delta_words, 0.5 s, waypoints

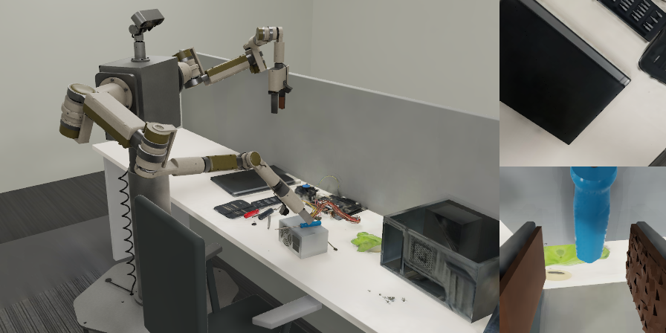R 195 784 1641, 61 77 19, -30 0 95, 35. L 117 522 2134, 0 100 -1, -37 -1 -93, 84. Camera 907, 0 34 94, 100 0 0

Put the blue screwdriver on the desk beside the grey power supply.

R right 12 down 16 away 6 tipaway 0 close 13 L tipaway 0
